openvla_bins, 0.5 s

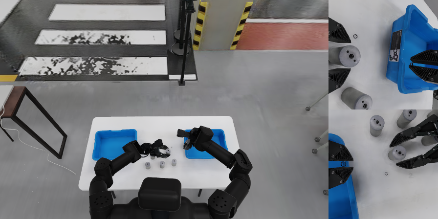R 154 274 1446, -27 51 82, 15 -82 56, 11. L 28 324 1505, 74 24 62, 20 81 -55, 49. Camera 1458, 1 -56 -83

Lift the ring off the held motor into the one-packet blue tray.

171 146 159 128 128 128 14 115 121 113 128 128 128 124
